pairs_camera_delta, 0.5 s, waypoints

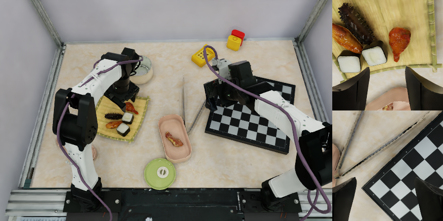R 192 -41 968, -36 -11 93, 88 -37 30, 86. L -153 -28 1021, -18 39 90, 58 -70 42, 53. Camera 960, -4 -48 -88

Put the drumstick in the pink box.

R: position x=+0 y=+0 z=+0 | L: position x=-10 y=-16 z=+24 rotation rx=+2.4 ry=+4.2 rz=+4.2 grip=+1
